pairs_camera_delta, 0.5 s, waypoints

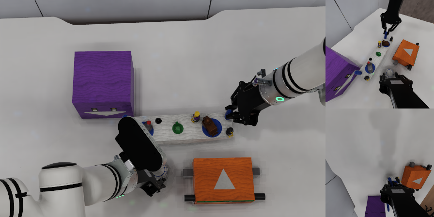R 141 7 896, -42 31 86, 5 95 -32, 13. L -20 129 897, 35 5 94, 57 78 -25, 47. Camera 931, 0 -31 -95

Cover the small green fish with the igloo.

R: position x=+0 y=+0 z=+0 grip=-13 | L: position x=+4 y=+2 z=+13 rotation rx=+0.3 ry=+0.0 rz=+0.4 grip=-45
